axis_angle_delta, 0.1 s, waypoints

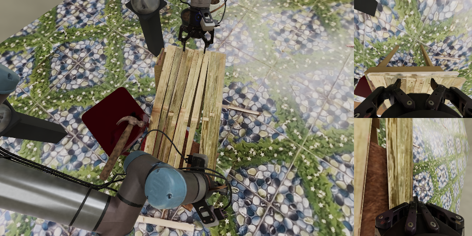R 848 16 16, 46 29 -84, 71 46 54, 0. L 408 384 17, 28 -39 -88, 82 57 1, 88. Camera 702 -8 600, -21 18 -96, 72 69 -3

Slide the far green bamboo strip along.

right position: -1.0 -0.8 0.0
left position: -0.2 0.1 -0.2; rotation: 0.51 0.79 0.34 0.5
